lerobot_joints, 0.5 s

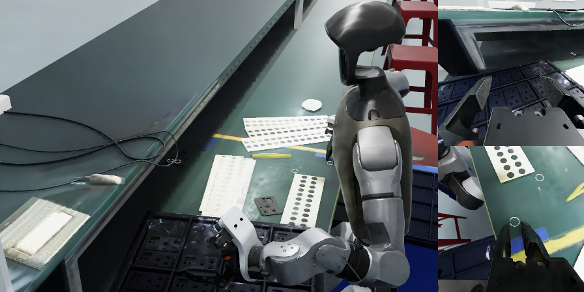R joints 42 -59 -5 41 37 -59 72, 21 -317 11, 36 57 -74, 85 -52 1, 16. L joints -1 42 42 -18 -27 45 -51, 295 280 152, 88 -36 -31, -37 -93 1, 82. Camera 176 995 764, 10 -87 -49, -99 -12 0
{"right_j1.pos": 42.0, "right_j2.pos": -58.7, "right_j3.pos": -4.8, "right_j4.pos": 40.8, "right_j5.pos": 37.1, "right_j6.pos": -58.6, "right_j7.pos": 72.4, "right_grip.pos": 19, "left_j1.pos": -1.4, "left_j2.pos": 41.7, "left_j3.pos": 41.7, "left_j4.pos": -18.2, "left_j5.pos": -27.4, "left_j6.pos": 44.7, "left_j7.pos": -51.0, "left_grip.pos": 100}

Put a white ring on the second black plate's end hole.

{"right_j1.pos": 57.4, "right_j2.pos": -65.5, "right_j3.pos": -9.5, "right_j4.pos": 22.5, "right_j5.pos": 38.3, "right_j6.pos": -52.8, "right_j7.pos": 61.5, "right_grip.pos": 16, "left_j1.pos": -1.4, "left_j2.pos": 41.7, "left_j3.pos": 41.7, "left_j4.pos": -18.2, "left_j5.pos": -27.4, "left_j6.pos": 44.7, "left_j7.pos": -51.0, "left_grip.pos": 100}
